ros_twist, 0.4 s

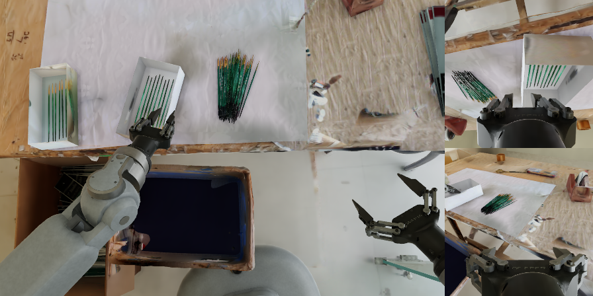R 296 -334 162, 77 23 -60, 28 -96 -1, 102. L 577 53 76, 68 -35 -64, 45 89 0, 33. Camera 300 -71 858, 20 2 -98, -23 -97 -6

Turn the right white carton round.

right_twist: {linear: {x: 0.000, y: 0.000, z: 0.000}, angular: {x: 0.00, y: 0.00, z: 0.00}}
right_gripper: {position: 0.102}
left_twist: {linear: {x: 0.040, y: -0.018, z: -0.038}, angular: {x: 0.00, y: 0.00, z: 0.00}}
left_gripper: {position: 0.032}
